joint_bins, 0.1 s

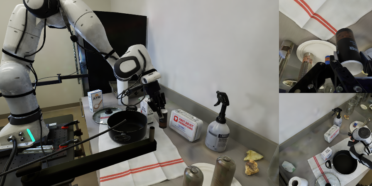R joints 11 24 -37 -120 -10 162 44, 604 -302 224, 24 -39 -89, 83 56 -2, 39. Camera 258 -797 564, 38 85 -36, 91 -41 0

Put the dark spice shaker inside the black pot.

140 124 119 122 119 126 143 0
